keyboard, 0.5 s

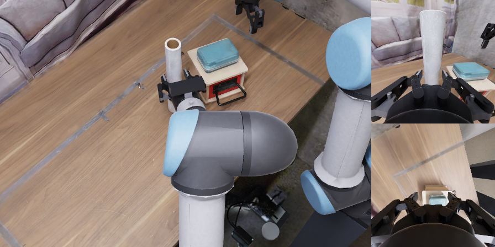R 185 963 968, 0 100 0, 41 -1 -91, 85. L -29 1007 789, -27 30 92, 96 0 28, 56. Camera 1183, 0 85 53, 100 0 0

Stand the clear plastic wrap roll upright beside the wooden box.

L> d7 r6 s23 z29
